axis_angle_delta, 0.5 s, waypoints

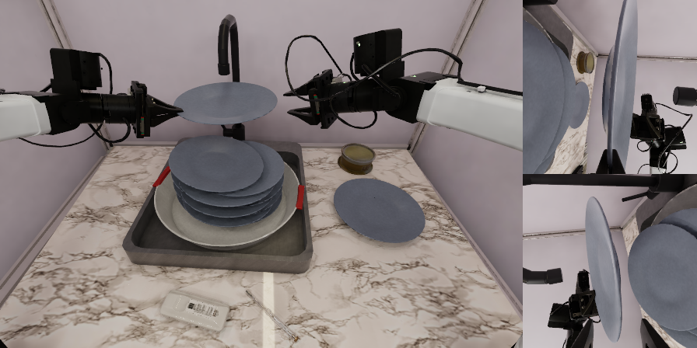R 454 -66 321, 52 79 -33, -18 -28 -94, 37. L 454 186 296, 46 -85 -25, 13 -21 97, 3. Camera -79 1 563, 77 -1 -64, 0 -100 2

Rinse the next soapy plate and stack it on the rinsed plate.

right gripper: 3.8
left position: 0.1 0.0 -0.5; rotation: 0.24 0.96 0.14 0.7; gripper: 0.0
